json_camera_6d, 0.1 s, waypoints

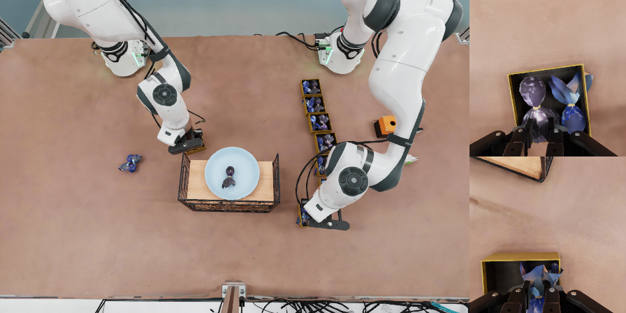R -190 -50 995, 2 37 93, -95 30 -10, 18. L 301 196 890, 3 39 92, -99 -9 7, 21. Camera 934, -2 -35 -94
{"right": {"position": [-0.190, -0.050, 0.995], "rotation": [0.314, 0.879, -0.359, -0.949, 0.298, -0.099], "gripper": 0.018}, "left": {"position": [0.301, 0.196, 0.890], "rotation": [-0.107, 0.915, -0.388, -0.994, -0.086, 0.070], "gripper": 0.021}}

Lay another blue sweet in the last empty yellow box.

{"right": {"position": [-0.189, -0.047, 0.996], "rotation": [0.317, 0.872, -0.372, -0.948, 0.305, -0.093], "gripper": 0.000}, "left": {"position": [0.301, 0.200, 0.894], "rotation": [-0.125, 0.914, -0.387, -0.992, -0.106, 0.069], "gripper": 0.000}}
